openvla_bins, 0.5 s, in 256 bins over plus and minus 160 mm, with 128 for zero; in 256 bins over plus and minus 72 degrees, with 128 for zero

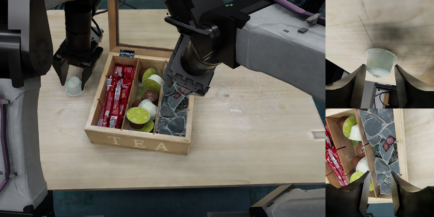R 36 -51 536, -10 4 99, 91 40 8, 34. L -234 -71 663, -23 65 72, 96 26 8, 48. Camera 557, 1 -52 -85

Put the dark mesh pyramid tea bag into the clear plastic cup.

128 139 144 121 132 126 97 129 112 103 139 129 124 188
